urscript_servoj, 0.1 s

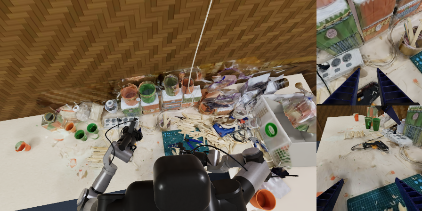R joints -44 -57 99 -93 134 34 86, 263 -33 69, 28 92 -26, 96 -29 0, 103. L joints -11 33 -20 -120 19 61 79, 439 147 128, 69 -28 -67, -43 -90 -7, 35. Camera 53 30 1275, 42 -3 -91, -9 -100 -1
servoj([-0.7639, -1.0035, 1.7271, -1.6290, 2.3427, 0.5988, 1.4990]) # right
rq_move(2) # right
servoj([-0.1836, 0.5774, -0.3418, -2.0968, 0.3318, 1.0644, 1.3717]) # left
rq_move(168) # left

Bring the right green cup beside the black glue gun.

rq_move(1) # right
servoj([-0.1462, 0.6103, -0.2945, -2.1251, 0.3455, 1.0875, 1.3521]) # left
rq_move(167) # left
